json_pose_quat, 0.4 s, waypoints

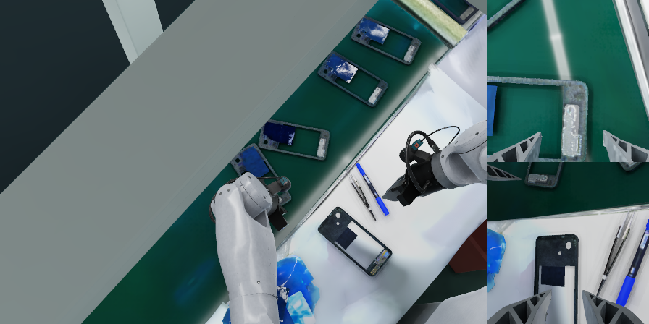R 272 -141 148, 30 41 -86, 0 -90 -43, 20. L 454 13 36, -7 -34 -94, -98 22 -1, 41. Camera 331 253 1390, 17 -19 -97, -75 -66 0
{"right": {"position": [0.272, -0.141, 0.148], "rotation": [0.220, -0.963, 0.036, -0.150], "gripper": 0.020}, "left": {"position": [0.454, 0.013, 0.036], "rotation": [0.137, 0.614, -0.769, 0.113], "gripper": 0.041}}

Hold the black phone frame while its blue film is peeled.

{"right": {"position": [0.275, -0.151, 0.157], "rotation": [0.253, -0.955, 0.046, -0.144]}, "left": {"position": [0.454, 0.011, 0.031], "rotation": [0.135, 0.600, -0.781, 0.107], "gripper": 0.040}}
